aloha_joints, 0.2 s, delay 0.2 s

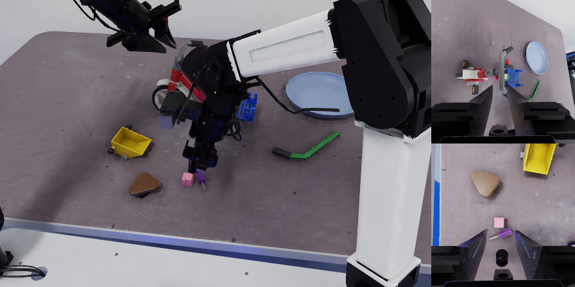R joints 46 104 72 -43 -13 -43, 240 5 60, 0 35 -94, 100 2 1, 43. L joints -23 98 89 -42 12 -32, 412 92 205, 48 -44 -76, -3 -87 49, 24. Camera -250 -122 550, 74 13 -66, 17 -99 -1
[-0.402, 1.705, 1.559, -0.728, 0.209, -0.562, 0.27, 0.801, 1.809, 1.265, -0.751, -0.220, -0.756, 0.49]

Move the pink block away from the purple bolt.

[-0.402, 1.705, 1.559, -0.729, 0.209, -0.562, 0.27, 0.808, 1.815, 1.263, -0.752, -0.213, -0.747, 0.50]
